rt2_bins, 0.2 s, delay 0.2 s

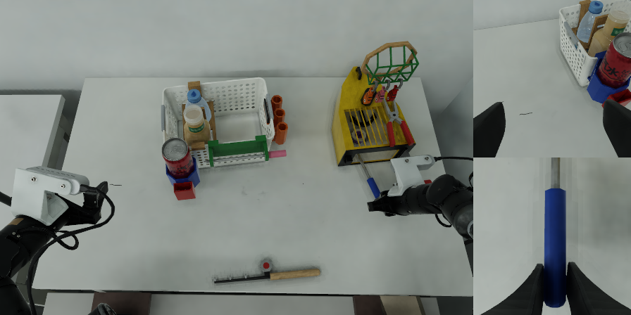R 282 -300 52, 27 16 -95, 20 -97 -11, 16. L 237 310 267, 80 -16 -58, -20 -98 0, 76. Camera 3 14 854, 44 3 -90, 2 -100 -3

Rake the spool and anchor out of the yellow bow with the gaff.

0 124 127 128 128 128 128 254 128 128 128 128 128 128 35
